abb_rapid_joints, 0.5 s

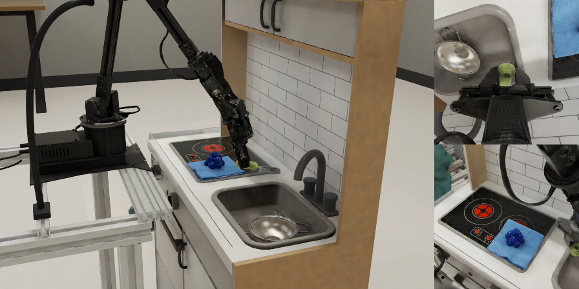R joints -30 14 40 17 19 -30, 268 -138 127, 32 -9 -94, 25 97 -1, 23. Camera -100 -1027 513, 31 89 -34, 95 -33 1
MoveAbsJ [-30.2,13.6,40.4,16.9,19.0,-30.4], vmax, fine, tool0;
g_MoveTo 22.7;

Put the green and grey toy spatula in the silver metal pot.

MoveAbsJ [-40.1,23.6,32.7,22.3,20.3,-45.2], vmax, fine, tool0;
g_MoveTo 15.3;
